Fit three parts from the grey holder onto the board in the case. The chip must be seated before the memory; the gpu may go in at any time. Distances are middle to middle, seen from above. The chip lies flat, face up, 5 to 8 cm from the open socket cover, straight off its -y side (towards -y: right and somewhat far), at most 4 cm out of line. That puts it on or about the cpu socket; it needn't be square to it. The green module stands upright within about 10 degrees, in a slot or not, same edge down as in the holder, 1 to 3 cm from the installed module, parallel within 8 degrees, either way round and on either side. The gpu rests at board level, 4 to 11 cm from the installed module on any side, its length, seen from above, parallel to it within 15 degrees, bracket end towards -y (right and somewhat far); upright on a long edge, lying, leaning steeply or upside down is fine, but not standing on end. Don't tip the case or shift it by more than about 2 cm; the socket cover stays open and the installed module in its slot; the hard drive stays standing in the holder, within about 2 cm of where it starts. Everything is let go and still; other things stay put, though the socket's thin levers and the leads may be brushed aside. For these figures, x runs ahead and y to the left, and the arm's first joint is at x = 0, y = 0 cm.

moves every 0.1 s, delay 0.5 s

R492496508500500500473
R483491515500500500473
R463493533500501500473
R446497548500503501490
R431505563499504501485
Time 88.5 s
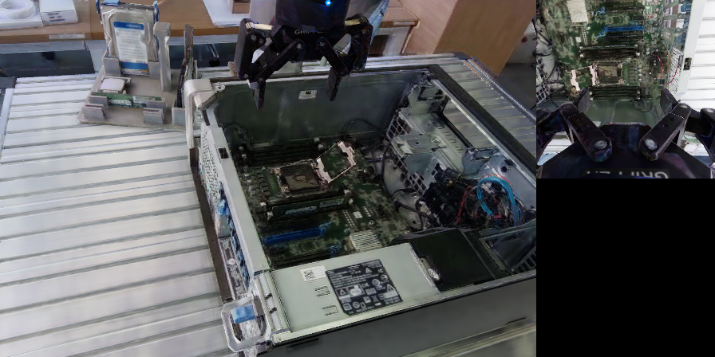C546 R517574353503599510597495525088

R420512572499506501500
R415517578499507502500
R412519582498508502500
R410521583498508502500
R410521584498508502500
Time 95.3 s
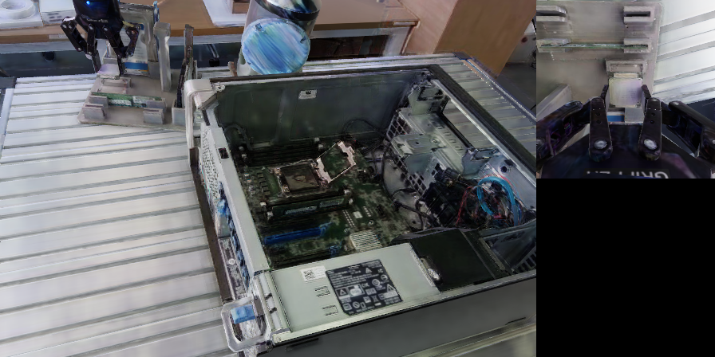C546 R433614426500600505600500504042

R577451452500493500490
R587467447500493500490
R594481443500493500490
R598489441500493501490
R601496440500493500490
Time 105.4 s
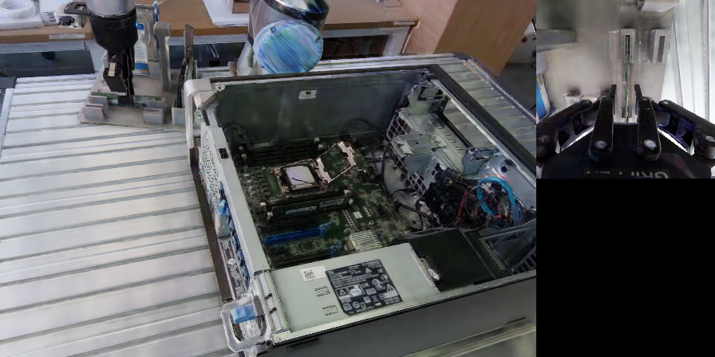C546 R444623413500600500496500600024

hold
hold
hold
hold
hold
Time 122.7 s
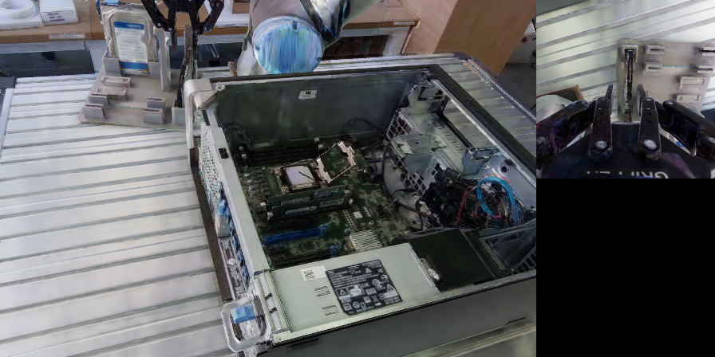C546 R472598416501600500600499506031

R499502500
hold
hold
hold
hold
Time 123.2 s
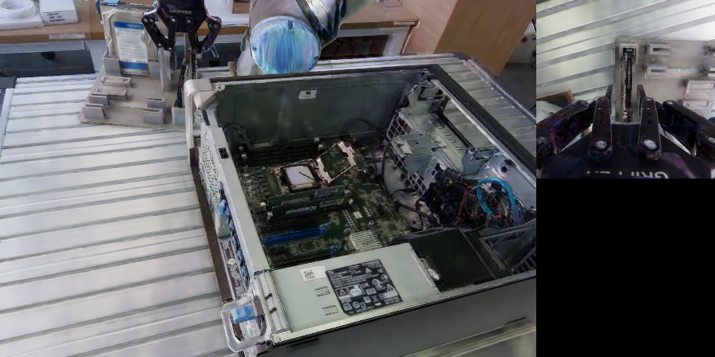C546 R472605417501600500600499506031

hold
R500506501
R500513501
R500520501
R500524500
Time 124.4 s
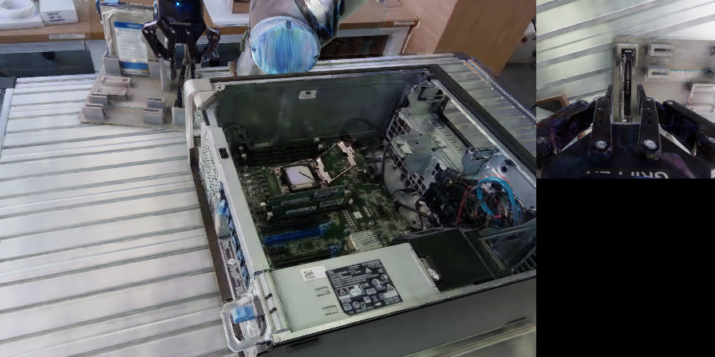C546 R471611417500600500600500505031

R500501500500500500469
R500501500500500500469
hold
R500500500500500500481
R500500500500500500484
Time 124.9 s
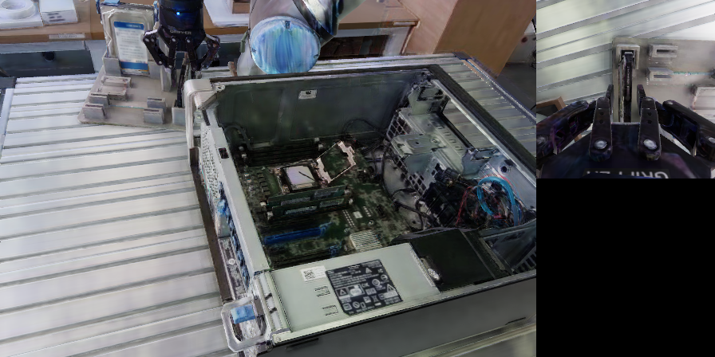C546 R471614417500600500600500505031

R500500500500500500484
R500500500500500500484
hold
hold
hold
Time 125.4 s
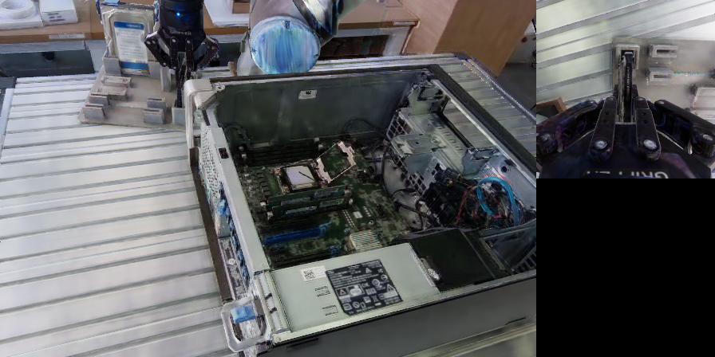C546 R471614417500600500600500505016

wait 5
R500495500
R500489500
R500478500
R499468500
R499450500
R500434499
R503420495
R507410491
R516410480
R523413471500498500490
R533426458500487500490
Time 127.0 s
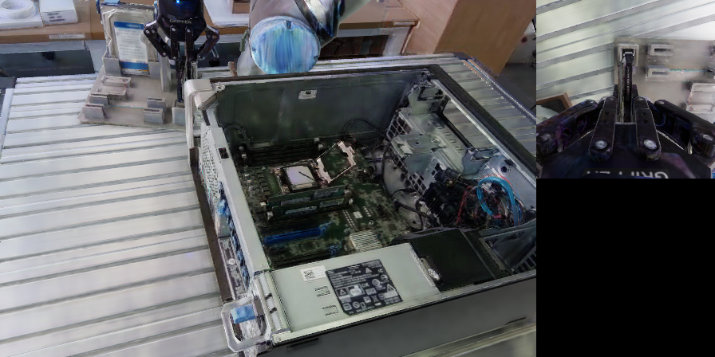C546 R471605417501600500600499505016

R541438448501476499490
R548455439502463499490
R553467433502454498490
R556478429502449498490
R559485426502446498490
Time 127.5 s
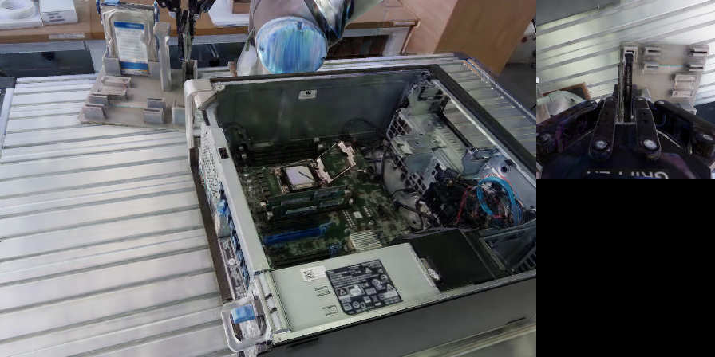C546 R475580412500600500600500506016

R560489425502444498490
R560491424502443498490
R561492423502443498490
R561492423502442498490
R561493423502442498490
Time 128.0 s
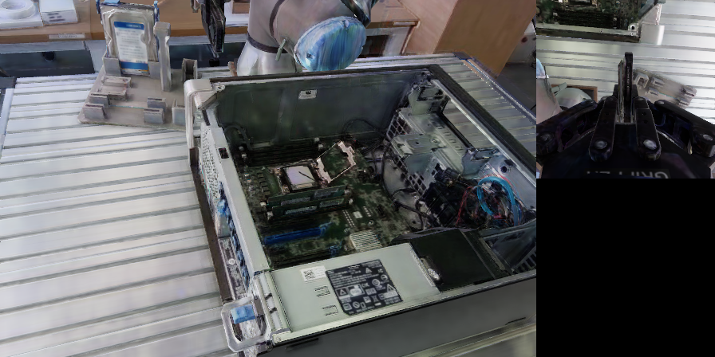C546 R490568393502600502588497547016

R561493423502442498490
R561494423502443498490
R561495423502443498490
R555506430502448498490
R550517437502453498490
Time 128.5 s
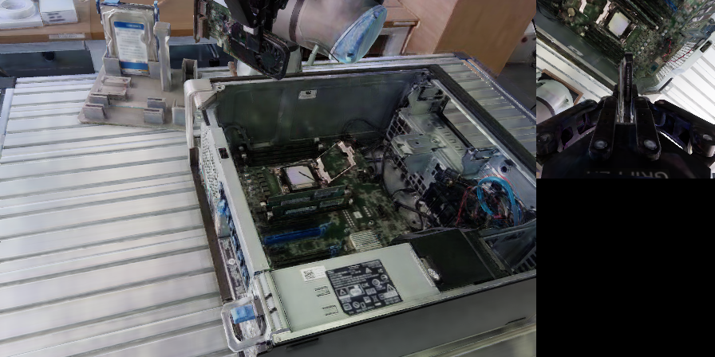C546 R508566371502600506547494588016

R538541453501465498490
R527562466501476499490
R517581479500486499490
R510594489500493500490
R505591495500496500490
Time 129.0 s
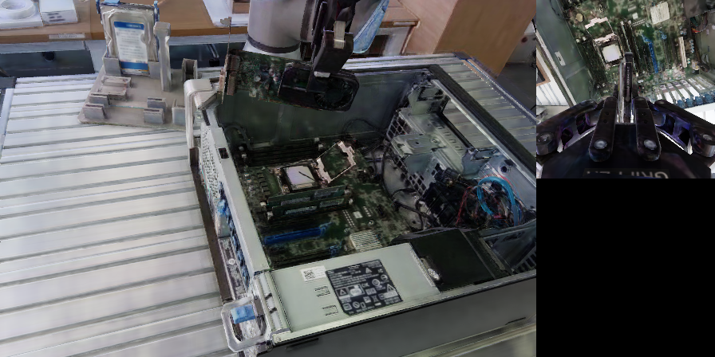C546 R525566349500600509491491599016

R503585499
R502570500
R501558501
R501545501
R501536501
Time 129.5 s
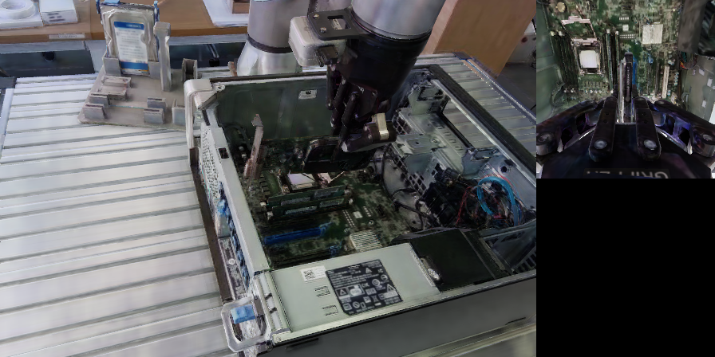C546 R531584341499599510472490596016

R501527500
R500521500
R500516500
R500513500
R500509500
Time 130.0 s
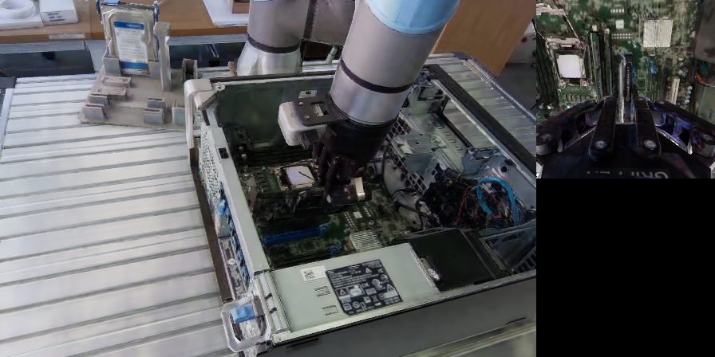C546 R532606341499599510471490595016

R500505500
R500503500
hold
hold
hold
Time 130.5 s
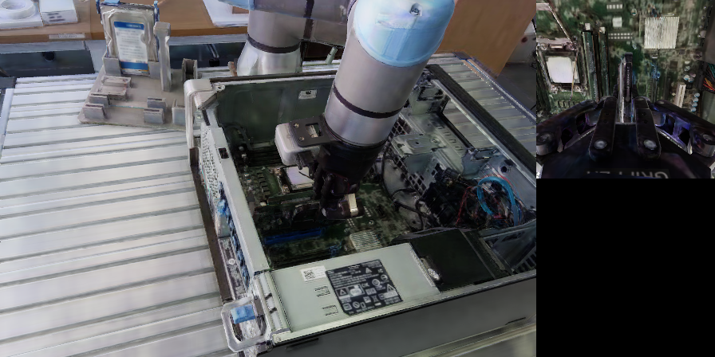C546 R532611341499599510471490595016

R500500499500500500514
R500500500500500500510
R500500500500500500511
R500500500500500500511
R500500500500500500506
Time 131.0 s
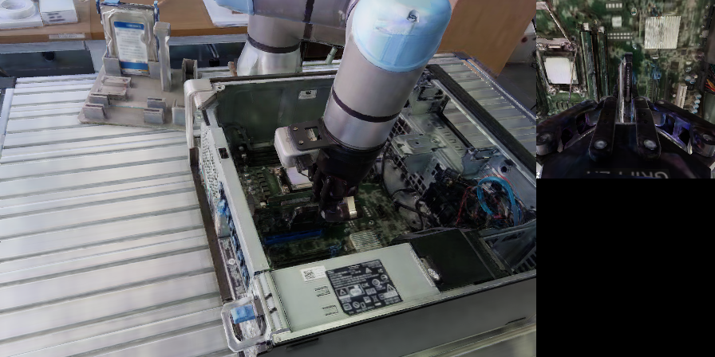C546 R532612341499599510471490595016

hold
hold
hold
hold
hold
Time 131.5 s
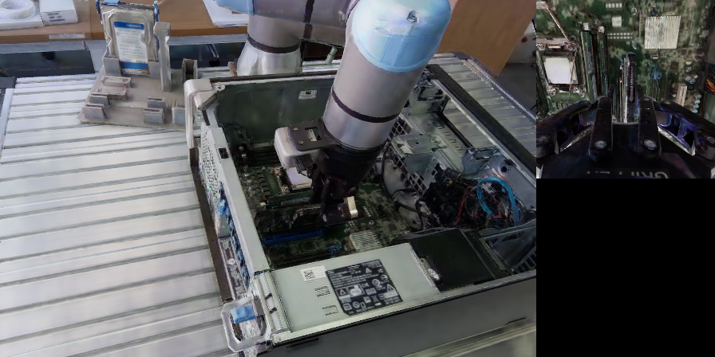C546 R532612341499599510471490595026

hold
hold
hold
R500500500500500500513
R500500500500500500513
R500500500500500500513
R500500500500500500513
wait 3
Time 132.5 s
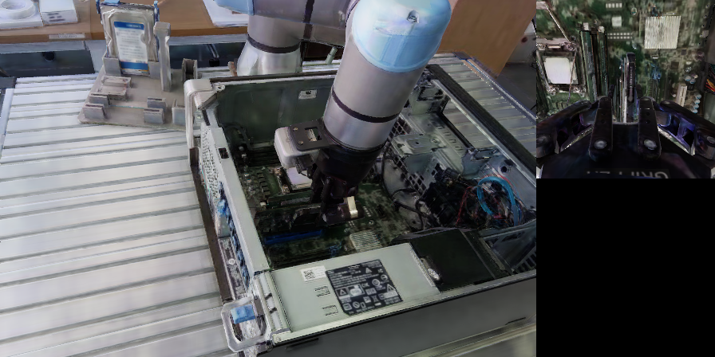C546 R532612341499599510471490595026

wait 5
R500494500
R500488500
R500474500
R500461499
R500442499
R500427499
R500418499
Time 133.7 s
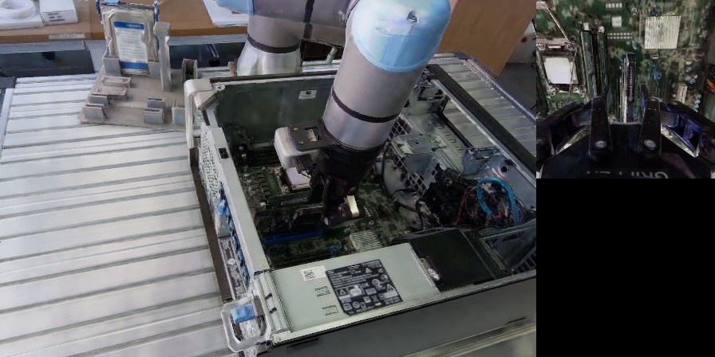C546 R532612341499599510471490595039

R501414499
R501425500
R501436500
R501456500
R501472500
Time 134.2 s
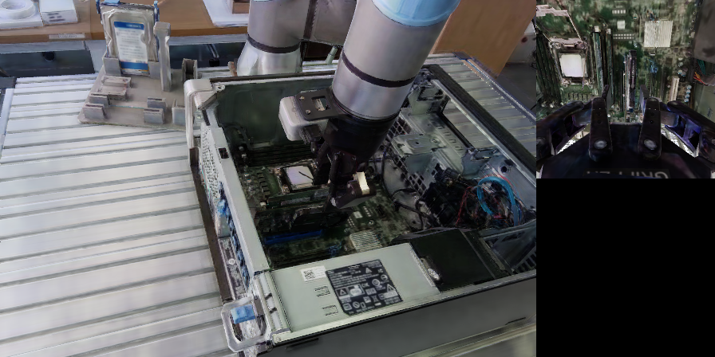C546 R532597341499599510471490595039

R501484500
R501492500
R500496500
hold
hold
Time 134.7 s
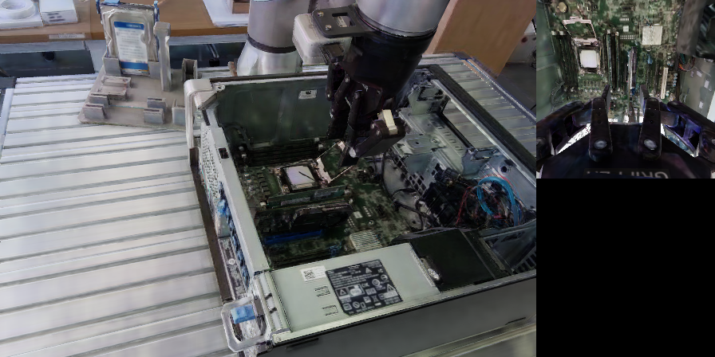C546 R532578341499599510471490595039

R500503500
R500503500
R500503500
R500503500
R500502500
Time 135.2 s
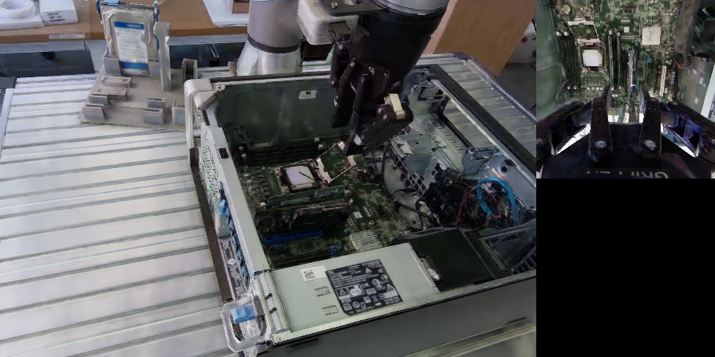C546 R532575341499599510471490595039

hold
hold
hold
hold
hold
hold
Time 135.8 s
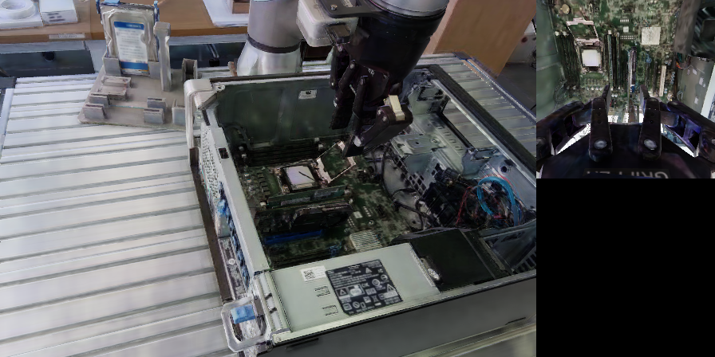C546 R532576341499600510471490595039

hold
hold
hold
hold
hold
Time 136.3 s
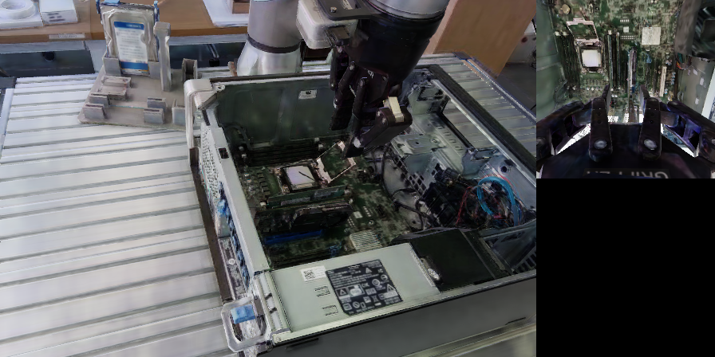C546 R532576341499599510471490595039

hold
hold
hold
hold
hold
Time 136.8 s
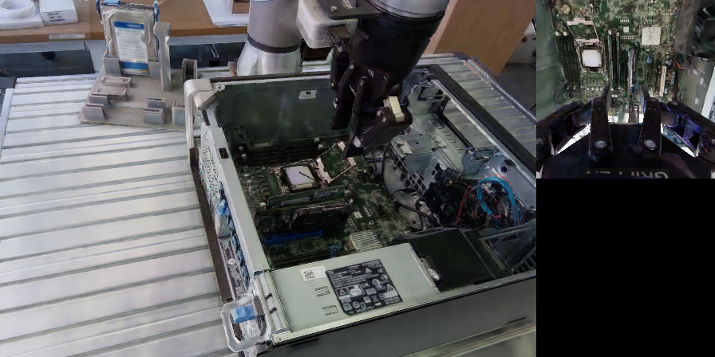C546 R532576341499599510471490595039

done
